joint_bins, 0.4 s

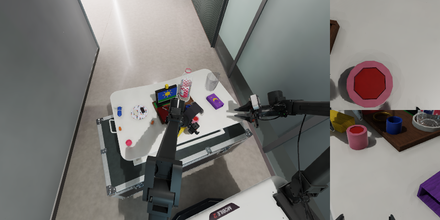R joints -23 107 57 -16 -69 -66, 388 -287 77, 47 81 -34, 86 -50 0, 29. L joints -31 132 104 -26 29 36, 445 -62 46, 17 -68 -71, -97 -24 0, 59. Camera 142 209 709, 52 -20 -83, -37 -93 0

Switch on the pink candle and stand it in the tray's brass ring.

128 128 128 128 128 128 88 124 139 136 133 126 124 173
